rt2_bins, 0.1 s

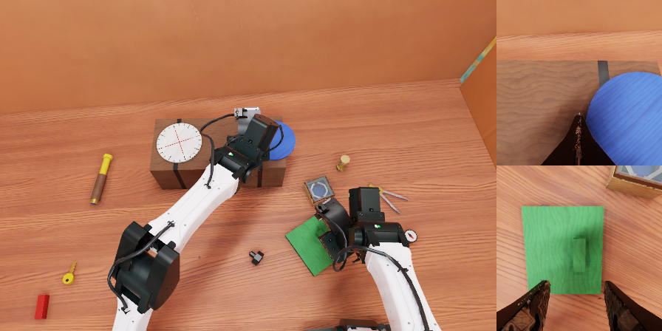R 232 -253 88, 22 12 -97, 47 -88 -1, 46. L 502 -68 150, 72 -7 -69, -8 -100 2, 0. Camera 62 -36 909, 43 -3 -90, -9 -100 -1

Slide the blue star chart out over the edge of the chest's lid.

0 128 128 128 128 128 128 136 129 137 131 128 128 128 255
